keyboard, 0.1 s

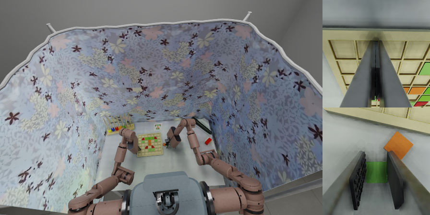R 19 1204 568, -37 92 -12, -31 0 95, 22. L -231 1199 534, 21 98 3, -10 -1 100, 0. Camera 1220, -2 77 64, 100 3 0

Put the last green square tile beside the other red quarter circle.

R> a3 r6 x11
